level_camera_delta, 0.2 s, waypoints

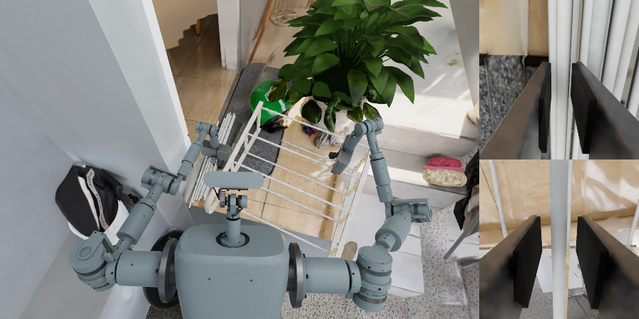R 445 1131 632, -1 100 0, 45 1 90, 26. L -139 1335 786, -4 100 1, -96 -4 26, 15. Camera 1364, 0 86 52, 100 1 0

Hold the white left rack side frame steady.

R500500500500500500499 L500502500500500500499
